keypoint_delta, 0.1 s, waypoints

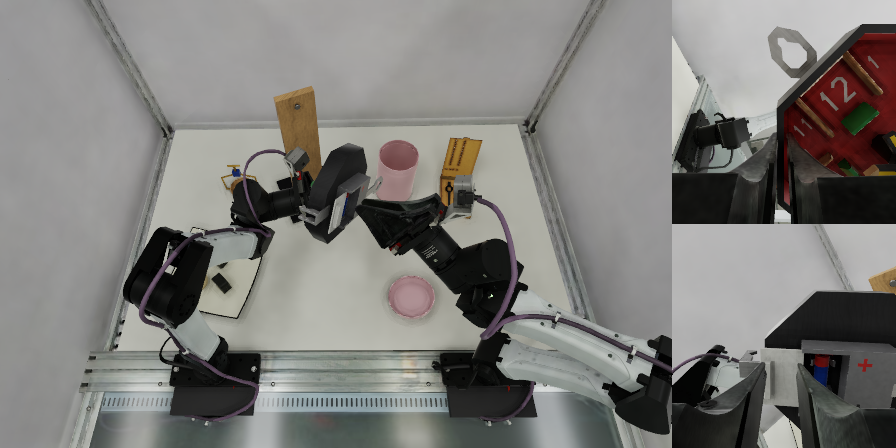R 37 545 340, -66 -43 61, 35 54 76, 22. L -8 691 431, 98 -17 13, -15 -98 -14, 5. Camera 970, -3 87 49, 100 3 0

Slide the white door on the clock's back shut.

R495509486500514512500510504 L499497503498502508497492506
